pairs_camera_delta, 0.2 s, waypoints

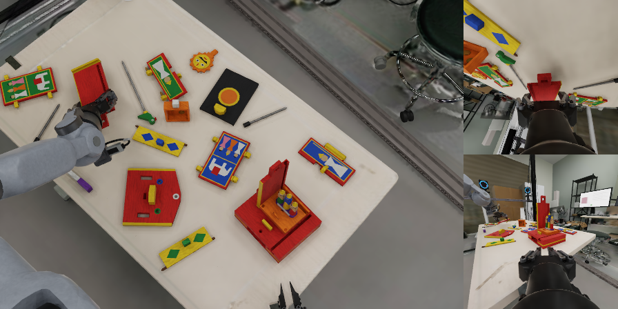R 121 295 1286, -14 -79 59, 99 -12 6, 20. L -352 -149 1483, -11 -43 90, -92 39 7, 80. Camera 1335, 0 -42 -91

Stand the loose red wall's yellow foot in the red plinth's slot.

R: position x=+0 y=+0 z=+0 rotation rx=+0.0 ry=+0.2 rz=+0.0 grip=-1 | L: position x=+69 y=+50 z=-54 rotation rx=-3.0 ry=+9.9 rz=-14.5 grip=-15
